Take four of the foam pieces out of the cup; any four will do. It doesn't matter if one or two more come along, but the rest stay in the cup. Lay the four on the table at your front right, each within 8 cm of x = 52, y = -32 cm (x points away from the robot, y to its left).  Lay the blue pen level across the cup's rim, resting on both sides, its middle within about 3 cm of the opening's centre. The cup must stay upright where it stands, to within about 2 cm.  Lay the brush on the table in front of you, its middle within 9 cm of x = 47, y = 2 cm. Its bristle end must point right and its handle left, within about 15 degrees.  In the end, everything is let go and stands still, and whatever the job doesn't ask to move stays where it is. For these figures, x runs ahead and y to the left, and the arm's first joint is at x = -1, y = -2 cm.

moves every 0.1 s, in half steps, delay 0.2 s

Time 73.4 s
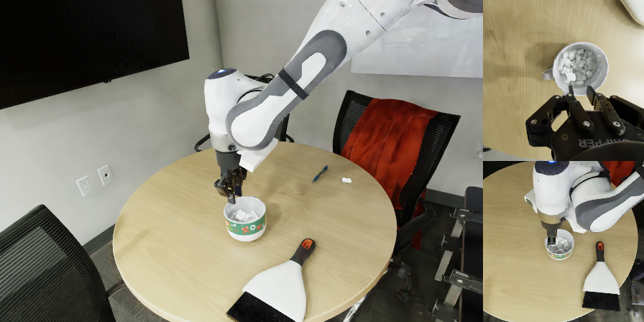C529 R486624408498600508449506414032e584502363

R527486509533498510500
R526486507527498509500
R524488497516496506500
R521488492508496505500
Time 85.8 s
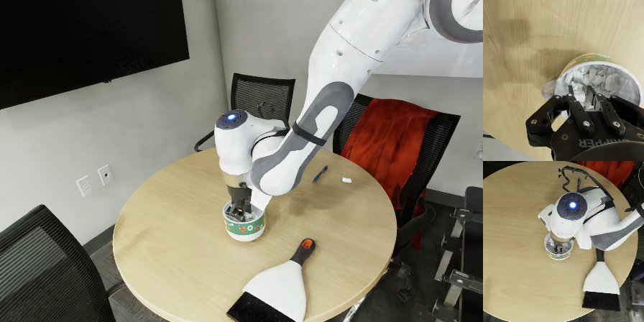C529 R491641410500597525448522418031e579508358

R487516501505500504500
R487516501505500504500
R485514502505500504500
R485514502505500504500
R488514503
R489510502
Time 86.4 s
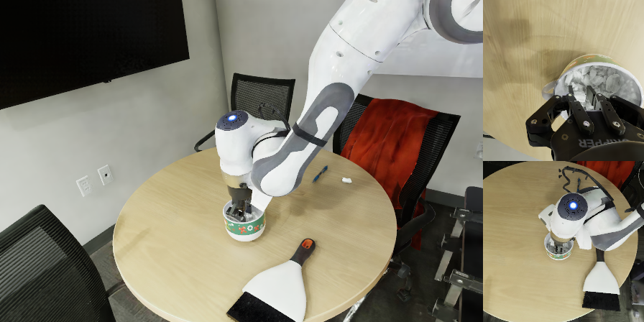C529 R491642410500597525447522418031e578508357

R492508505
R494506506
R494506506
R497506502
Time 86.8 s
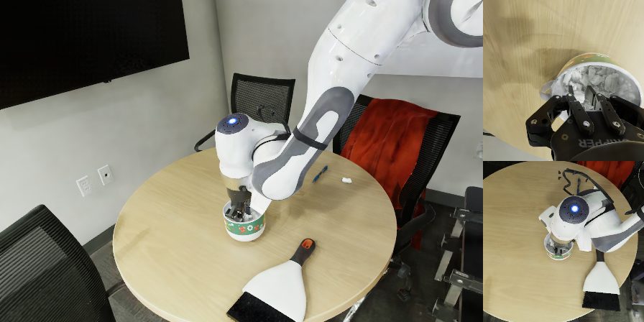C529 R490642410499596527447522418031e578509357

R498506501
R500508500
R502508499
R502508499
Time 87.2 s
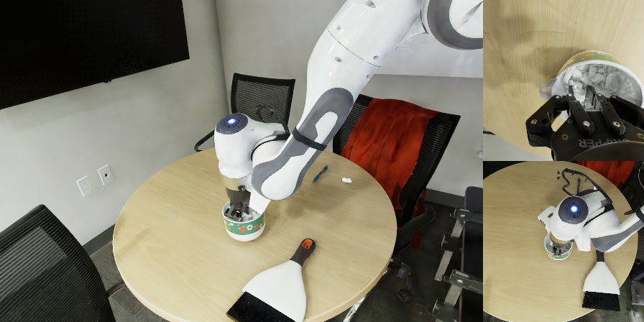C529 R489642410499596528447523418031e578509357

R502508499
R502508499
R502508499
R502508499
R503510498
R503512498
R503514498500500500491
R502516496500500500491
R501516497500500500487
R501514494497500499491
R502514492497500499484
R502514492497500499484
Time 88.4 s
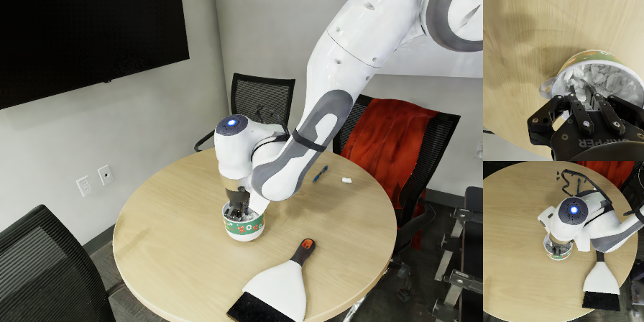C529 R489643410498596528447523418025e577510357

R502514492497500499474
R502514492497500499474
R502514492497500499474
R502514492
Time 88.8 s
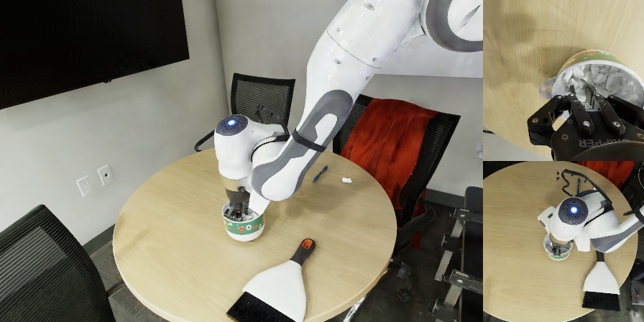C529 R489643410498596528447523418025e577510357

R502514492
R502514492
R502514492
R502514492
R502514492
R502514492
R502514492
R502514492
R502514492
R502514492
R502514492
R502514492
R502514492
R502514492
R502514492
R502514492
R502514492
R502514492
R510496489
R517478486
R520448480
R526420474
R521382470490500504490
R518350465481500507490
R512338464465498513490
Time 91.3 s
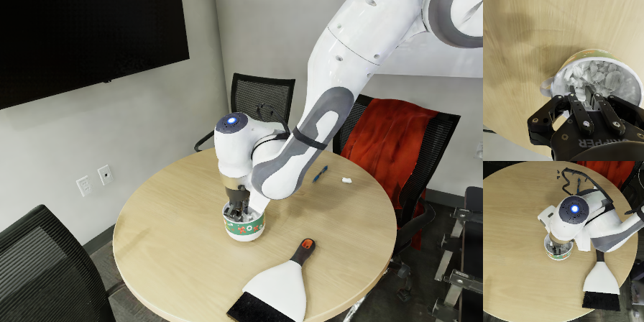C529 R489640410498596528447523418025e579507357

R513338465453496516490
R523380473462494510490
R531422478474494505490
R533460470485494498490
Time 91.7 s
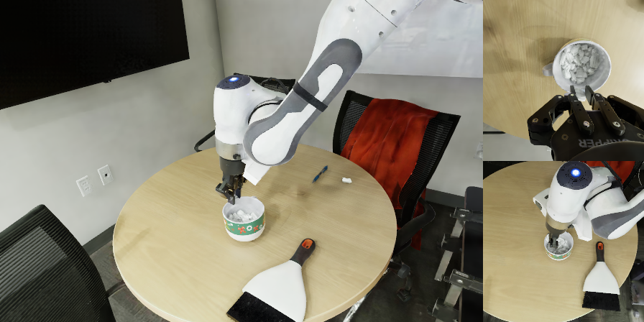C529 R485621408489598516445508417025e585497359

R529480460490494495490
R525482461490494495490
R523478469492494495490
R522474479493496497490
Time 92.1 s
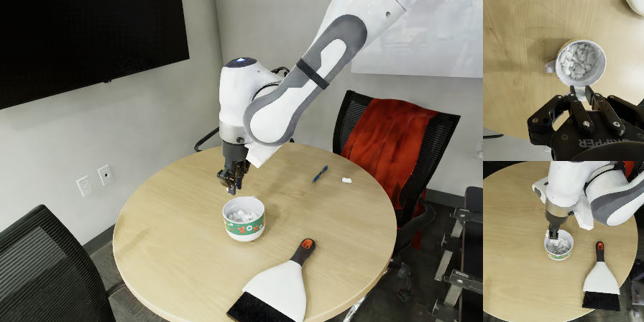C529 R486617408487599511445502416025e589493362

R520476490
R515482498
R508492502
hold
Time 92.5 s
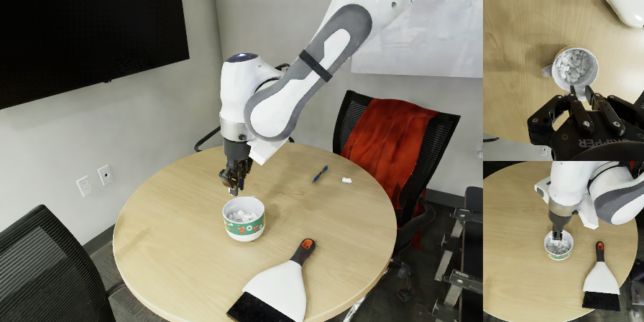C529 R488614405488599507447500415025e591491362

R496506500
R493508500
R491506501
R492506503
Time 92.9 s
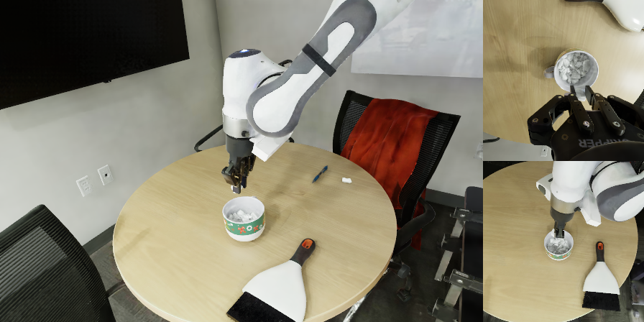C529 R490613405488599507447500415025e592489361

R492506503
R492506503
R492506503
R492504503
R490502504
R490500504
R490500504
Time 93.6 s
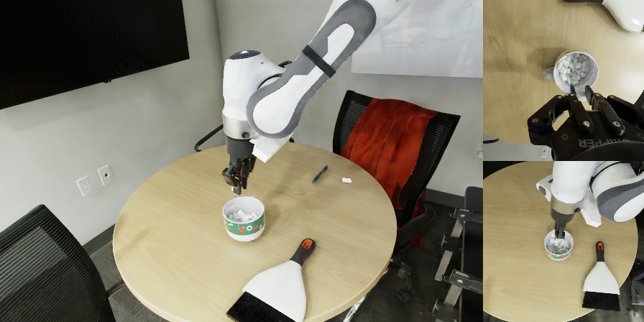C529 R490614405489599507447500415025e592489362

R494500502
R496500500
hold
hold
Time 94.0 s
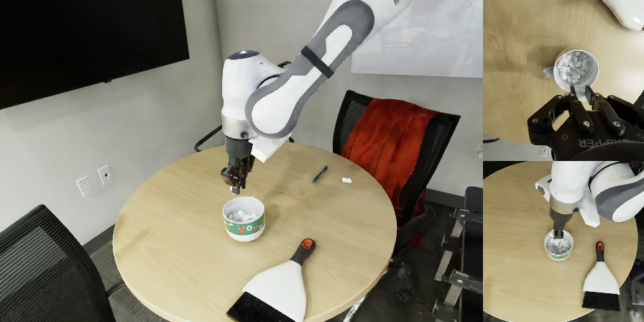C529 R489614405488599507447499415025e592490362

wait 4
R527502516502510499490
R553504530502518499490
R580506544502526499490
R574502534500520500490
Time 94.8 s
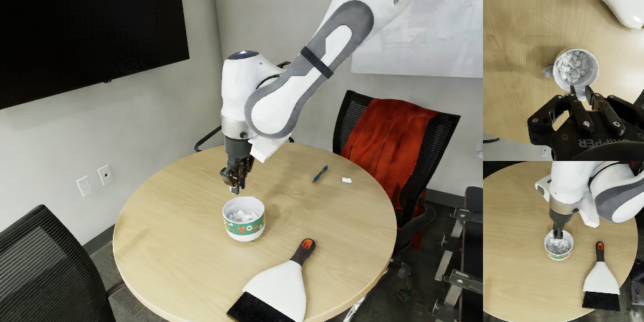C529 R489614406488599507445499416025e592490362

R585496533499522498490
R592490532499524498490
R601490535500526500490
R586488523500520500490
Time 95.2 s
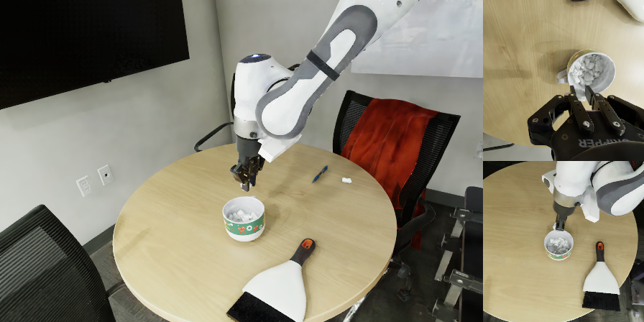C529 R497617413489599509437500423025e594489363

R589492524500518500490
R593494526499520498490
R600496534499520498490
R582494524499516498490
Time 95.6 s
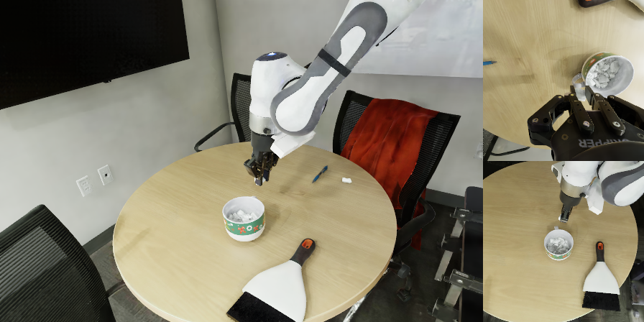C529 R507617419490599510429500430025e597486364

R584496527500514500490
R587498528500514500490
R596502531500516500490
R581498522498512501490
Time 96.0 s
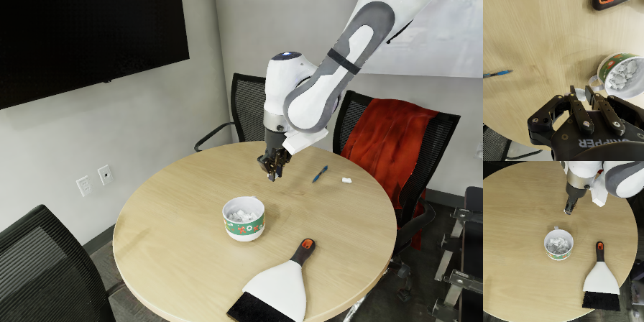C529 R517619425491599511423500436025e600484366

R582500524498512501490
R583500525498512501490
R592502532499514498490
R576498523499510498490
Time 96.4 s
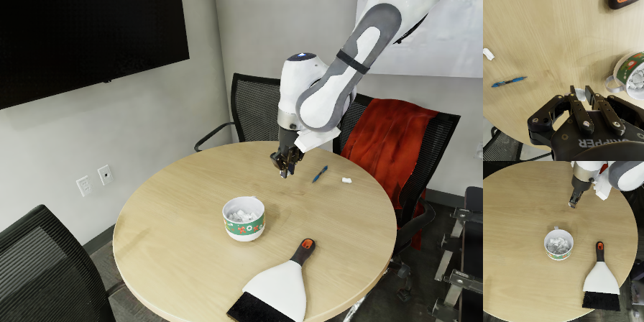C529 R527621431491599512419500442025e603484368

R578498526500508500490
R581498526498508501490
R590502533498510501490
R576498523500508500490
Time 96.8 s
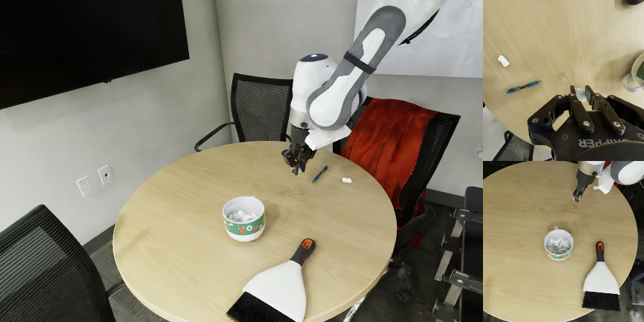C529 R537623438493599512415500448025e606483370

R577498524500508500490
R577500524499508498490
R586504530497508499490
R572500523
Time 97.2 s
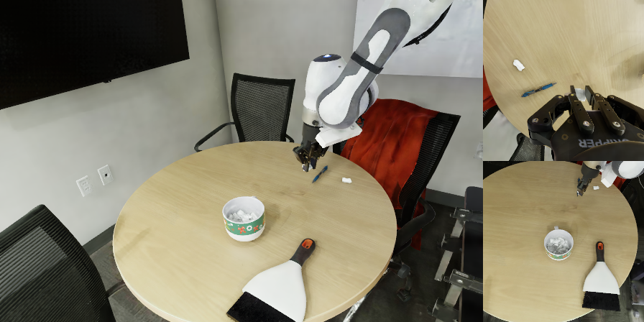C529 R547625444493599513411500454025e609483373

R574504526498506501490
R578506529500508500490
R584510534500510500490
R567510523500506500490
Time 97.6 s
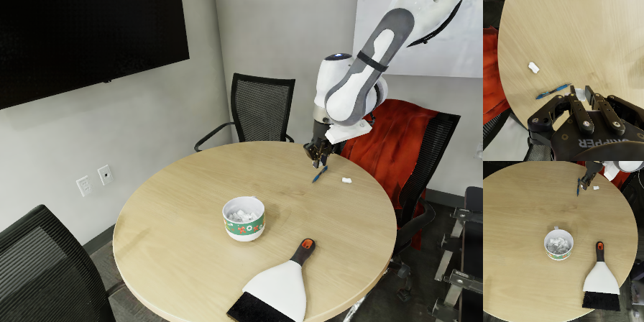C529 R557626450494599513409500459025e612483375

R569512527498506501490
R572516530498508501490
R580518536498510501490
R565514527500506500490
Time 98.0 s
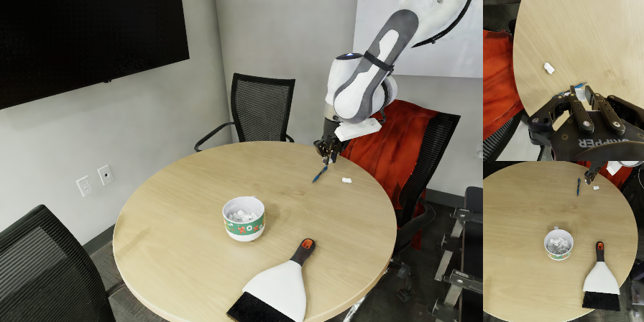C529 R566628455495599513407500464025e615484377

R565520532500506500490
R565524535500508500490
R574528541498508501490
R558524534
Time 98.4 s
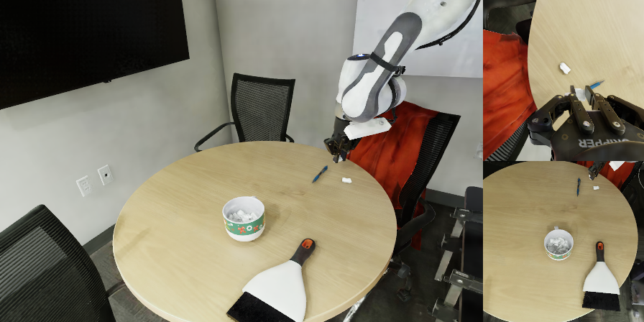C529 R577630461496599514405500470025e618485380

R548538531498504501490
R534546523
R524554518501502502490
R516544514
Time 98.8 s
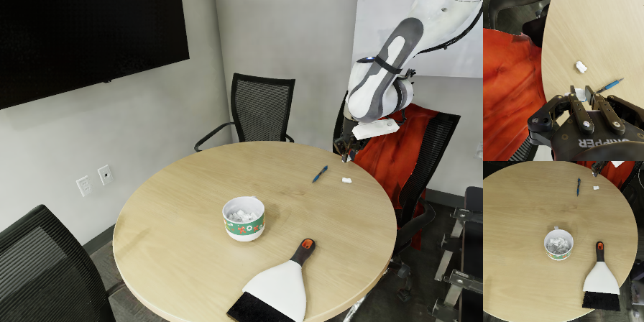C529 R586634466497599513403500475025e620488384

R511542510
R507536507
R507530507
R506528506
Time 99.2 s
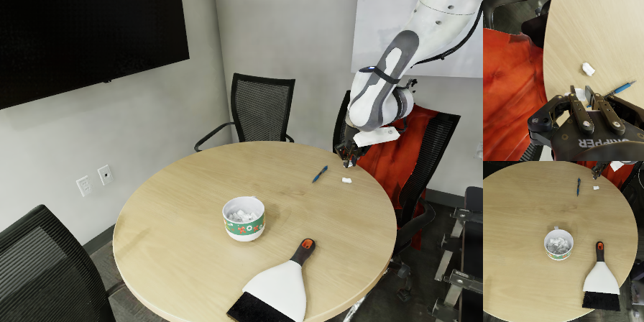C529 R588641467497599514403500477025e620492387

R506524506
R508524505
R508522505
R508520505
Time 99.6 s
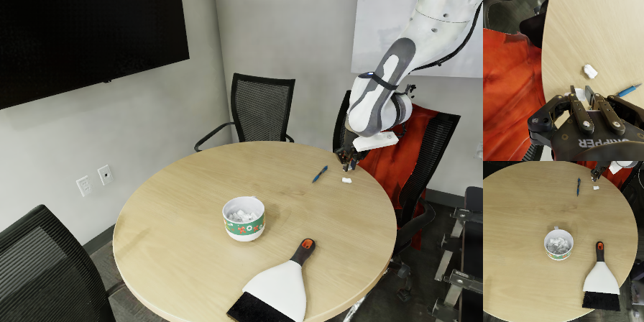C529 R588645467497599514403500477025e619495389

R508514505
R508510505
R508506505
R507506503
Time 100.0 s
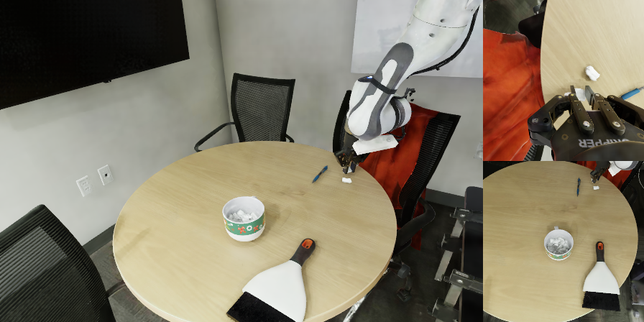C529 R588647467497599514403500477025e619497390

R507504503498498501516
R508504502498498501516
R508502502498496501516
R507502500498496501509
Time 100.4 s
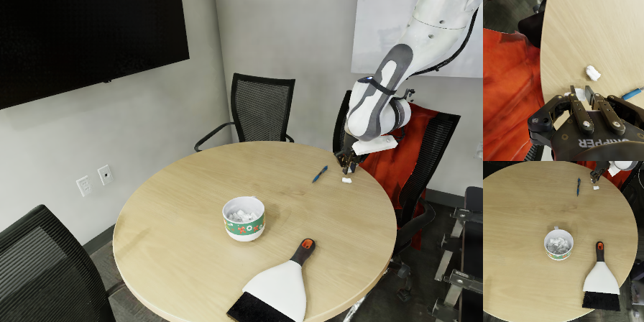C529 R588648468497599514403500477028e619498390

R504502500
hold
R496500498
R495500496
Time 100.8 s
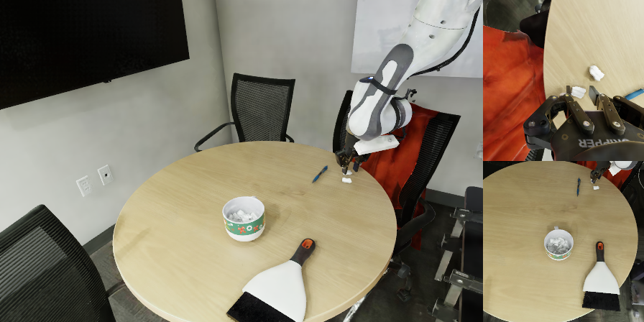C529 R589648468497599514403500476040e620498391

R496500498
hold
hold
hold
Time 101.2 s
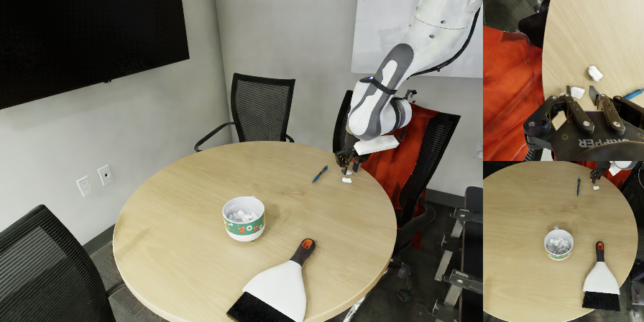C529 R589648468496599514403499475040e620498391

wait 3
R498454497
R491408494499502498500
R470398476499508498486
R452402455498512497486
R435418432498516497489
R456448435497514495500
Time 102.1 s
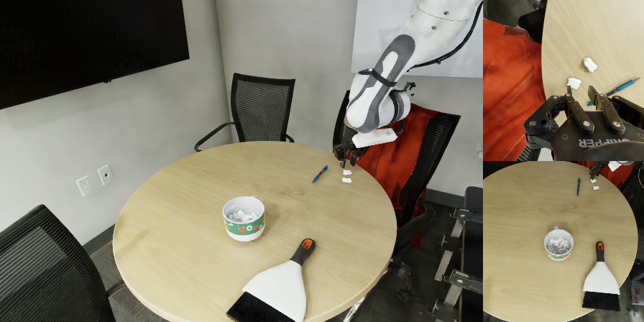C529 R586640470495599515403499476032e620494388

R458464434497516495500
R459470436497518495500
R454470435498522497500
R464472444500518496500
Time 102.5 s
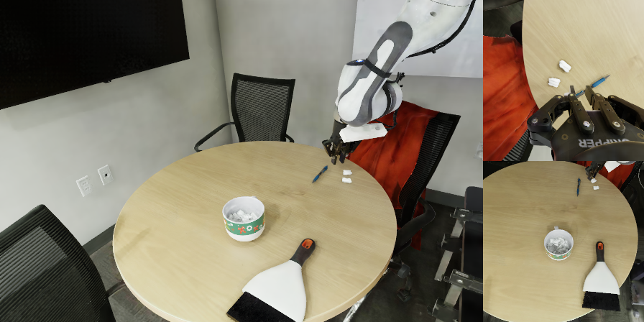C529 R575634463495599514402498481026e615489382

R459468443500518496500
R455466441498520494500
R447464436498522494500
R461468447500518496500
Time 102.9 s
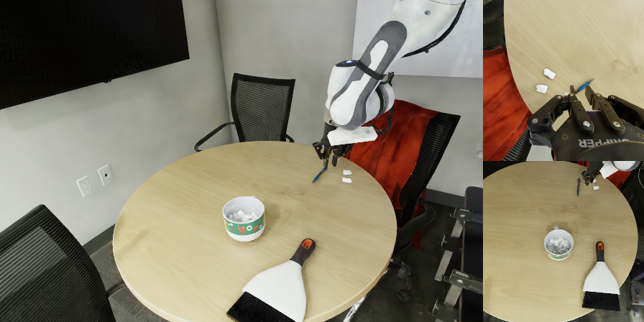C529 R566632457496599514401498487026e610487377

R458468446500518496500
R458468446498520497500
R451466441498522497500
R462468451500518496500
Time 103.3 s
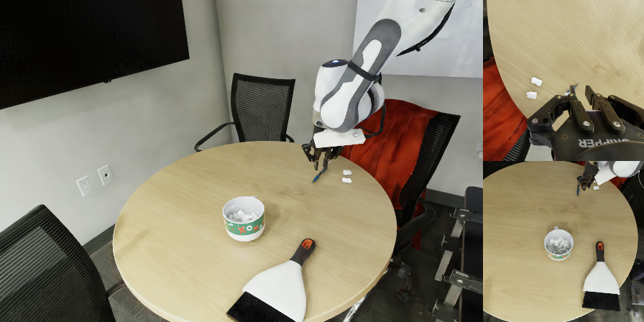C529 R556630450497599514400498494026e605486372

R455468453500518496500
R450468451500520496500
R442466450500522496500
R455470460500518496500
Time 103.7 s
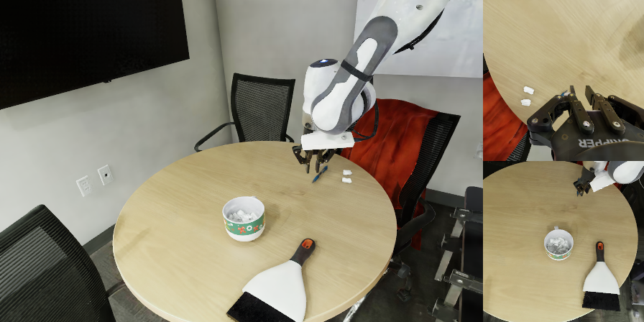C529 R547628442498599514400498501026e601485367

R451470457501518497500
R449470457501520497500
R441468452501522497500
R455472463501520494500
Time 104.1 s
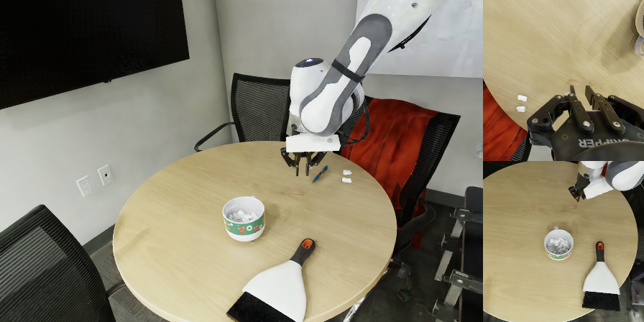C529 R538625436499599513400498507026e597485362

R451474460501520494500
R448474460501520494500
R439476456502522496500
R451482467502518496500
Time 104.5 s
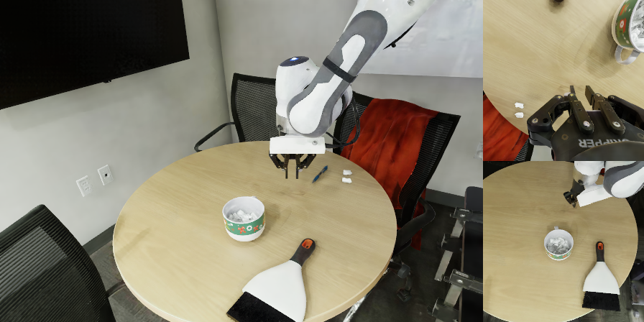C529 R528622429500599513401498515026e594484358

R445488466502520496500
R441494467501524494500
R431496463501526494500
R445496473502522496500
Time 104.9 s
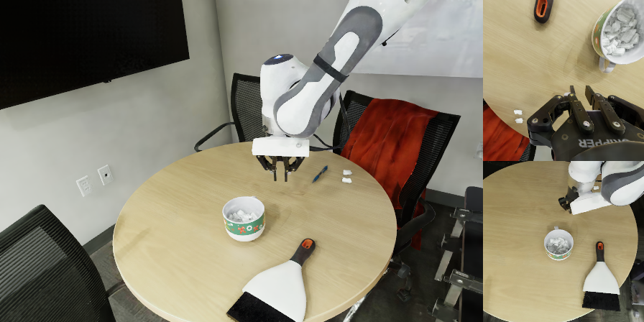C529 R519620422501599513402498522026e591485354

R441502474504522495500
R436506474504524495500
R431508473504526495500
R439508479504524495500
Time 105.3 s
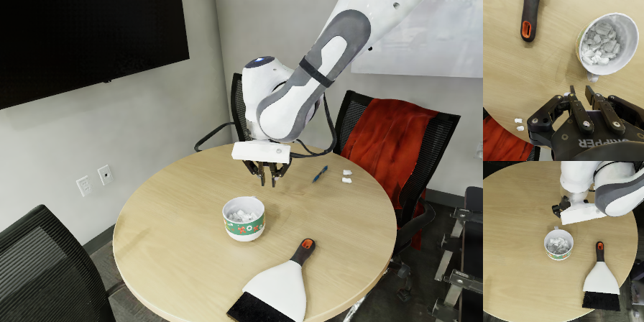C529 R509619416502599512405499530026e587488351

R446510482504522495500
R454510487504520495500
R459508491504520495500
R464506492504518495500
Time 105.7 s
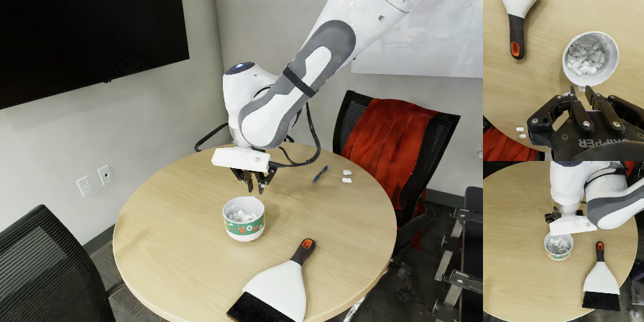C529 R500621411504599511408499538026e583493349

R469504496504516495500
R475502497505514497500
R480502499505512497500
R485500498505512497500
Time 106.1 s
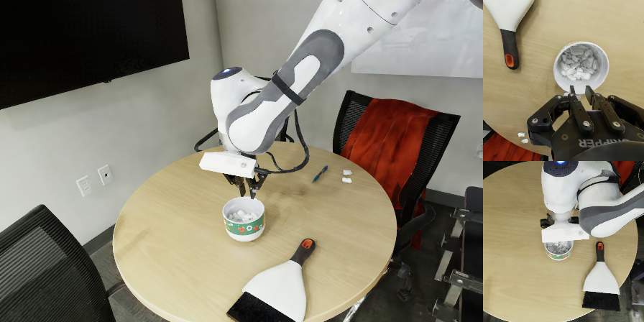C529 R495622409505599511410500544026e580498349

R486500497504512495500
R485500495504512495500
R487498499504510495500
R494498502504508495500
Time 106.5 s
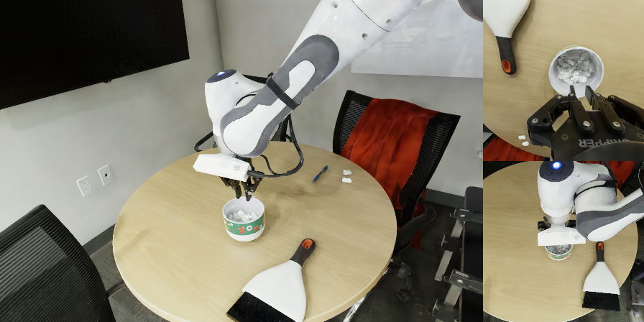C529 R492623408505599511411499546026e579500348

R498498504504508495500
R502496503505508497500
R502496503505508497500
R504494502505506497500
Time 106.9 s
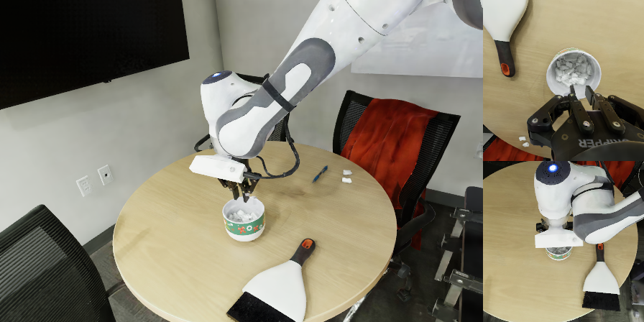C529 R490623408505599510412500547026e578501348

R503496501502504496500
hold
hold
hold
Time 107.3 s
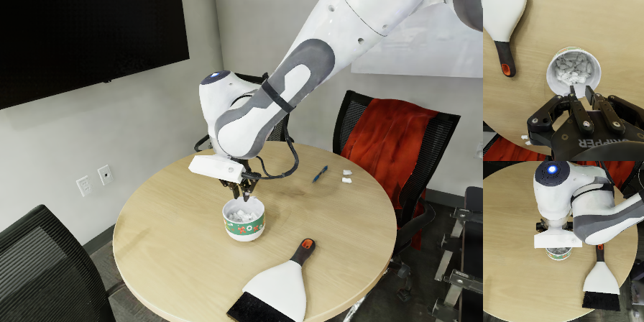C529 R490623408507599512413500549026e577501347

hold
hold
hold
hold
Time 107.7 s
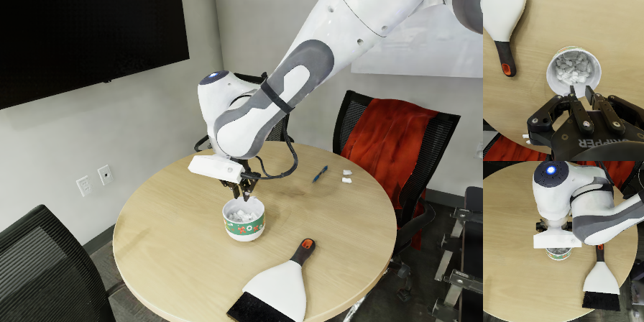C529 R491623408507599512413500550026e577502347

hold
R502510503509488499500
R504522510518474498500
R506540513524462497500
R507552515527456497500
R509560511522464498500
R508556509514474500500
R505546508510482501500
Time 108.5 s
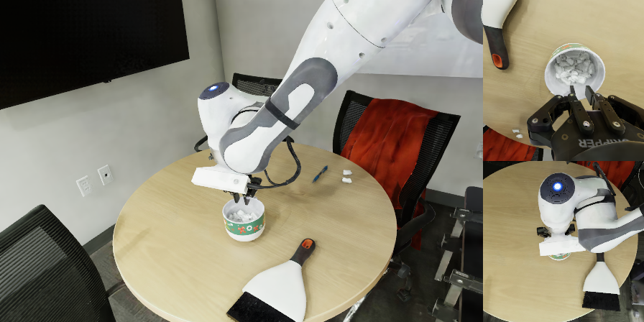C529 R491628409507597521408499538026e575504345

R503526508507486503500
R501520509507488503500
R500516507505490504500
R500516504504490502500
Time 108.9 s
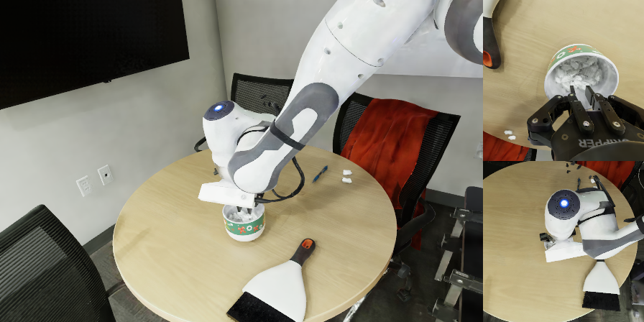C529 R492635409507597525406498533026e574508344

R500518504504490502500
R499520506504490502500
R496522505504490502500
R496518505505492504500
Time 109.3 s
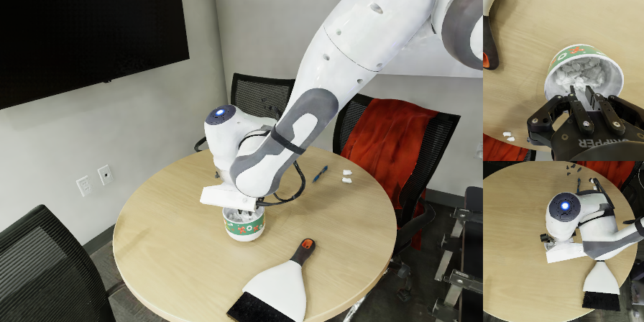C529 R492638410507596525405498533026e573509344

R493512504505492504500
R492506505505492504500
R492502505505492504500
R492500505505492504500
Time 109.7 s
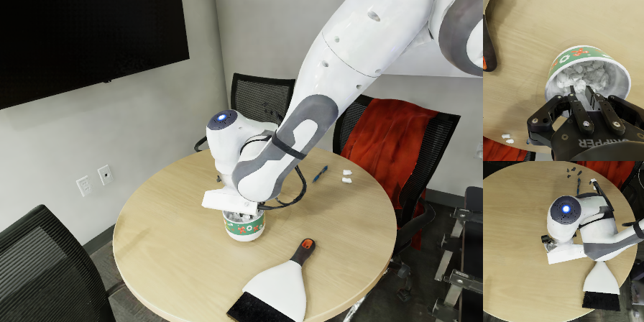C529 R493640409507596525405499532026e573510344

R492500505504492502500
R495502503504494502500
hold
hold
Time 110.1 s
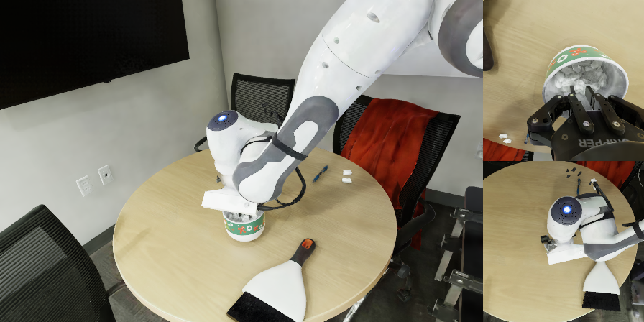C529 R492640410506596527405497530026e573510344

R504500500
R506498498
R506498498
R505498497
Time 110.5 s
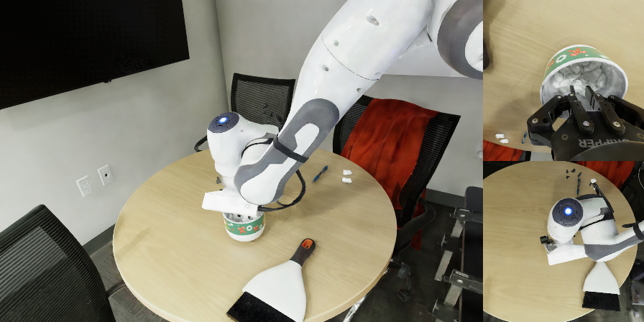C529 R491641410505596528404496529026e572511344

R503496498
R503496498
R502494499
R502494499
R503498498497500499506
R504500500497500499506
R503508498497500499505
